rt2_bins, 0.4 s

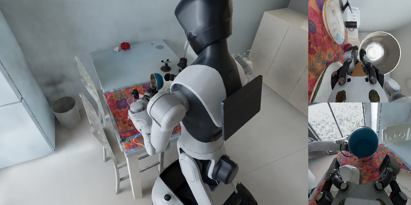R 397 -157 205, 36 93 10, 93 -34 -17, 119. L 441 -78 152, 39 -92 0, 3 2 100, 4. Camera -378 630 1054, 55 -47 -69, -65 -76 0

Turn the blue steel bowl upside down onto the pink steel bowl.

0 128 128 128 128 128 128 0 121 123 125 120 129 125 255
